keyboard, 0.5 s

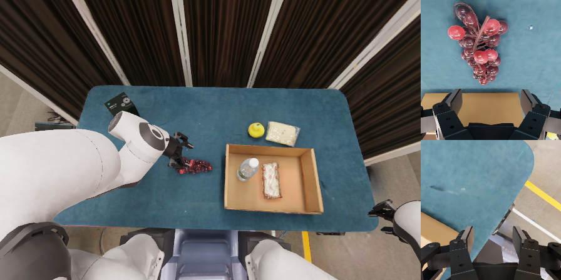R 550 659 -27, 0 100 0, 52 0 -86, 46. L -84 757 219, 56 82 -7, 11 1 99, 69. Camera 865, 1 93 36, 100 -1 0

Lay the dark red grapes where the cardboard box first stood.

R> x1 L> a1 r7 w13
